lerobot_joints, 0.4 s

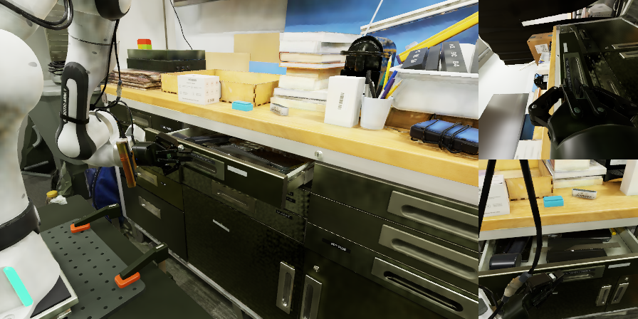R joints 32 49 18 -119 -83 70 85, 450 136 240, 54 -84 5, 11 1 -99, 23. Camera 6 -491 535, 67 64 -38, 69 -72 1
{"j1.pos": 32.2, "j2.pos": 48.8, "j3.pos": 18.3, "j4.pos": -119.4, "j5.pos": -82.7, "j6.pos": 69.6, "j7.pos": 84.7, "grip.pos": 27}

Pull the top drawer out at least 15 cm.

{"j1.pos": 32.9, "j2.pos": 46.5, "j3.pos": 20.2, "j4.pos": -124.6, "j5.pos": -80.1, "j6.pos": 68.7, "j7.pos": 86.9, "grip.pos": 0}
